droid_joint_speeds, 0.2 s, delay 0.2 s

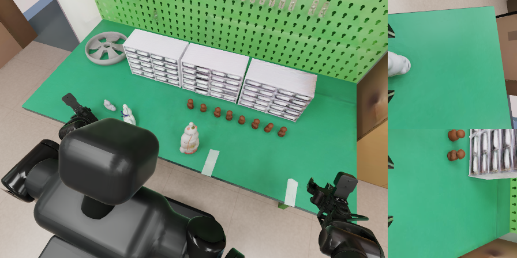R joints 131 -72 -92 -108 -90 1 1, 395 -562 194, 76 2 -64, 3 -100 0, 53. L joints 9 20 23 -94 55 25 61, 363 615 40, 24 75 -62, 95 -30 0, 58. Camera -16 -218 1040, 46 20 -87, 39 -92 0

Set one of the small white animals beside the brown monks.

[0.00, 0.00, 0.00, 0.00, 0.00, 0.00, 0.00, 0.50, -0.04, -0.01, -0.01, 0.05, -0.02, -0.02, 0.01, 0.83]
